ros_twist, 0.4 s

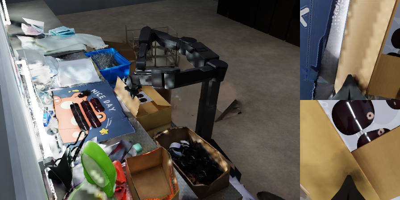R 373 -204 41, 6 13 -99, 93 -37 1, 0. L 508 17 100, 5 -14 -99, -94 -34 0, 0. Camera 914 1482 1116, -28 -78 -56, -94 34 0

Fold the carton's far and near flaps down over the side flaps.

right_twist: {linear: {x: 0.006, y: -0.001, z: -0.012}, angular: {x: 0.00, y: -0.01, z: 0.00}}
right_gripper: {position: 0.000}
left_twist: {linear: {x: -0.121, y: -0.018, z: -0.108}, angular: {x: -0.01, y: -0.01, z: -0.01}}
left_gripper: {position: 0.000}
